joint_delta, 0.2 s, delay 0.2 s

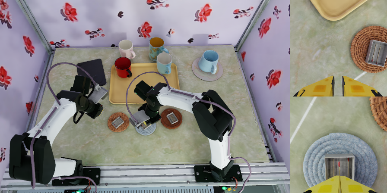R joints 46 114 80 -51 -15 -79, 236 0 41, -13 23 -96, 82 57 3, 0. L joints -11 76 52 -45 10 23, 275 223 104, 29 -23 -93, -58 -81 2, 9. Camera -158 16 955, 51 -1 -86, -2 -100 0

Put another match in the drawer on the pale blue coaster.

R491504499501500502515 L406632603518475640499
